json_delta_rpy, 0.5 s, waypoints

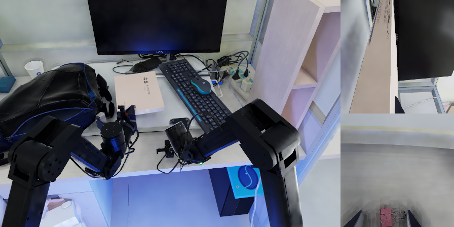R 433 -115 12, 70 0 -71, 0 -100 0, 43. L 514 42 136, 96 -28 1, -1 1 100, 18. Camera -138 -10 735, 72 -9 -69, -12 -99 0

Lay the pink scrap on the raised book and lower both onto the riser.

{"right": {"position": {"x": -0.7, "y": -0.3, "z": -0.3}, "rotation": {"roll": 0.0, "pitch": 0.1, "yaw": 0.1}, "grip": 0.00}, "left": {"position": {"x": 0.0, "y": 0.0, "z": 3.6}, "rotation": {"roll": -0.2, "pitch": -0.6, "yaw": 0.1}, "grip": 0.00}}
